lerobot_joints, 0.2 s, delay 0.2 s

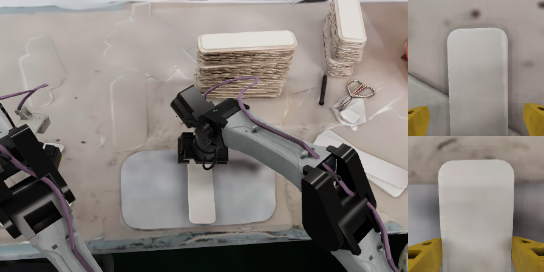R joints 45 142 127 -53 7 37, 416 156 46, 34 17 -92, 14 -98 -13, 57. L joints 44 130 105 -49 16 49, 386 547 39, 37 -1 -93, -11 -99 -3, 77. Camera -99 112 769, 63 4 -78, 6 -100 0
{"right_j1.pos": 44.7, "right_j2.pos": 142.3, "right_j3.pos": 126.5, "right_j4.pos": -52.8, "right_j5.pos": 6.9, "right_j6.pos": 36.8, "right_grip.pos": 60, "left_j1.pos": 44.4, "left_j2.pos": 130.2, "left_j3.pos": 104.6, "left_j4.pos": -49.4, "left_j5.pos": 15.6, "left_j6.pos": 48.8, "left_grip.pos": 82}

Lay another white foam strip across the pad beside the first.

{"right_j1.pos": 45.1, "right_j2.pos": 144.4, "right_j3.pos": 127.3, "right_j4.pos": -53.6, "right_j5.pos": 7.2, "right_j6.pos": 37.2, "right_grip.pos": 55, "left_j1.pos": 44.5, "left_j2.pos": 132.1, "left_j3.pos": 104.4, "left_j4.pos": -48.5, "left_j5.pos": 16.1, "left_j6.pos": 48.9, "left_grip.pos": 81}
